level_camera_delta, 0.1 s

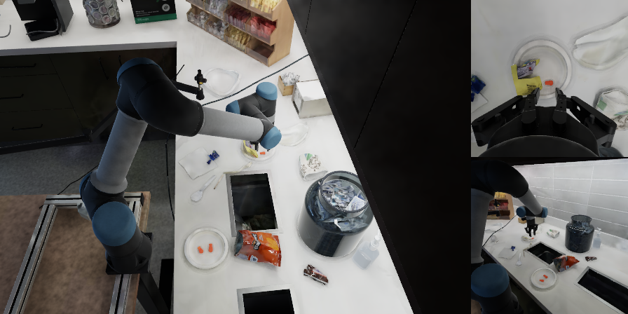R 122 1071 938, 1 100 -5, 100 -1 3, 36. Camera 1128, 1 77 64, 100 -1 0

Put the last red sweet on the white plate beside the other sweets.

R502516510477500495499
